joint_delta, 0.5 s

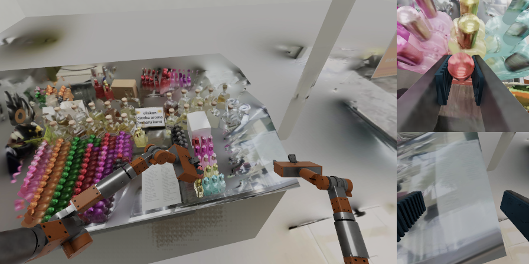R joints 109 -78 -85 -80 14 51 -8, 595 -410 99, 75 -3 -66, -2 -100 3, 88. L joints -118 -92 139 -71 -38 56 30, 560 -1 94, 22 -61 -76, -94 -33 0, 19. Torso joints 425. Base. Camera 61 2 843, 71 0 -71, 0 -100 0

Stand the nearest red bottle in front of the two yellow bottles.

L490508500446505551462481 B500500500
